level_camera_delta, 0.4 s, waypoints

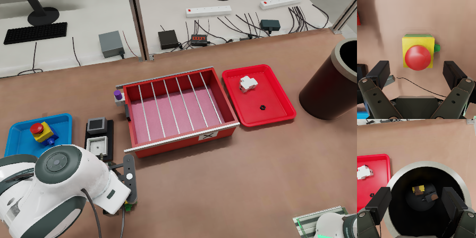R 657 431 558, -5 86 50, 99 0 11, 82. L -202 677 99, 1 100 2, 19 2 -98, 83. Camera 790, -1 88 48, 100 1 0

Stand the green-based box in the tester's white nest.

R500500500500500500501 L506504499498501501500
